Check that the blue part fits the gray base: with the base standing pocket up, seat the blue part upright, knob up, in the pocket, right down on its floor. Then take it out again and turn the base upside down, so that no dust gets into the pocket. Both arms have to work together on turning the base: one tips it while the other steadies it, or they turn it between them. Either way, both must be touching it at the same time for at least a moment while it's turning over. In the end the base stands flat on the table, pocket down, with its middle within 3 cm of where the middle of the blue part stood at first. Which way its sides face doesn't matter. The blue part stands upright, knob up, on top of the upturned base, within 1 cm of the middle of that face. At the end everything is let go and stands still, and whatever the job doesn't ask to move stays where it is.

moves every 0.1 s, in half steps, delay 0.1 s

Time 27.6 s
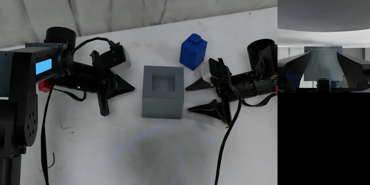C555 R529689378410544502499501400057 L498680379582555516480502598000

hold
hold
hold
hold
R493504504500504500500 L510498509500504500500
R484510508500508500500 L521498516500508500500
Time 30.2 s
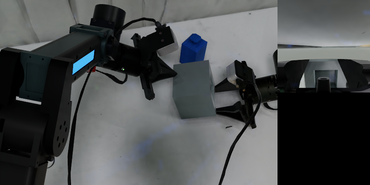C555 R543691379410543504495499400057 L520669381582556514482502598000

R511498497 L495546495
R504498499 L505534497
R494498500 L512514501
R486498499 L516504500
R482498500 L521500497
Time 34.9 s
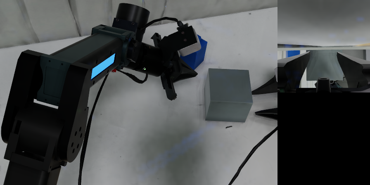C555 R568689377410543504495499400057 L531667379583555513484502599000

R504422507497514489500 L468498496
R504428509497516487500 L470500497
R491438520496520484508 L470500495
R476444531492522484508 L468500494
R474448537493520486500 L470500495
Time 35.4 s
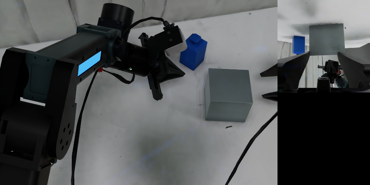C555 R568672379416552512484497401062 L524666379583555513483502599000

R465458543494522484500 L470500495
R457466549492524482500 L468500494
R464472547496522484500 L472498495
R463470549495524486507 L470500495
R463468550494526484507 L469500492
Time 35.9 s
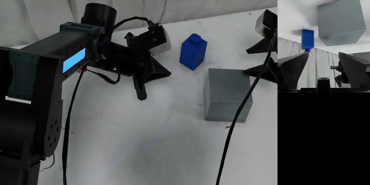C555 R558664387426564520469494405066 L517666378583555513483502599000

R466468547498522485500 L471500493
R463462550500522485505 L470498495
R462462554498524485505 L471498493
R462462552500522485500 L473500493
R456484551500522485505 L471500493
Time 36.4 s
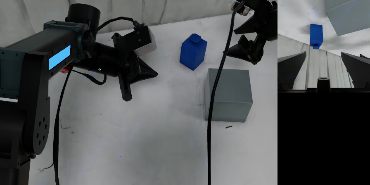C555 R549658397439574528453495412075 L510665377583555513483502599000

R459506549496524484500 L471500493
R462512546497522487500 L473500493
R477518533500516492505 L477500494
R495524521501512494500 L483500494
R498526518503510497500 L487500495
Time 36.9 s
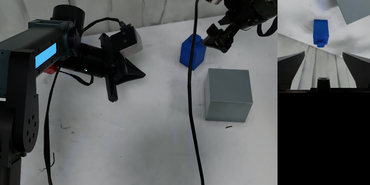C555 R541661404452582531442497419082 L504665377583555513483502599000

R494520517505506497500 L489498495
R492516515506504500500 L491498496
R495512513506504500500 L493500496
R496508516506504500500 L495500497
R494508515504504499500 L495500497
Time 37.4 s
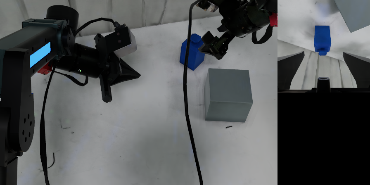C555 R541667405456584532438498421083 L501665376583555513483502599000

R495510513504504499500 L493500496
R495506513506504500500 L495500497
R495498513506502500500
R497496514506502501500
R497494514506500501500
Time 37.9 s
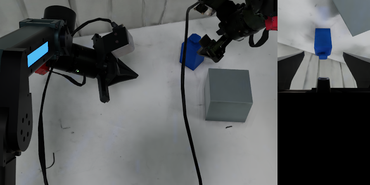C555 R541669405458584533437498422083 L500665376583555513483502599000

R497492514506500501500
R497492514506500501500
R497492512506500501500
R498492510
R496494507
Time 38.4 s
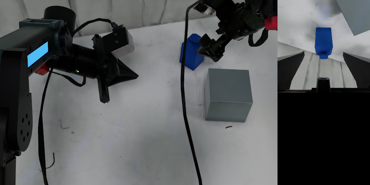C555 R540669406458584534437499422083 L500665376583555513484502599000

R497496503
hold
hold
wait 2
R487520509
R479538517
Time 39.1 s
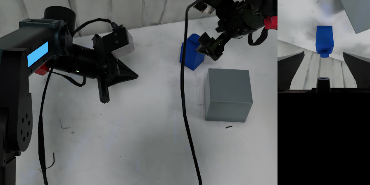C555 R540669407457583535437500422083 L500665376583555513484502599000

R477546519
R488526514
R492518515502502499489
R492518515502502499489
R491524510500502498493
